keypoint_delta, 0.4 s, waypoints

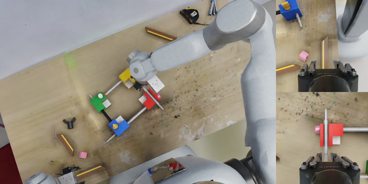R 23 1183 287, 0 100 0, -76 0 -65, 26. L -225 1166 -82, 24 97 10, 37 0 -93, 49. Camera 1239, 0 98 22, 100 0 0

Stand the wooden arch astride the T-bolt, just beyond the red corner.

R529454477523493554482506492 L500500500501500495498500504
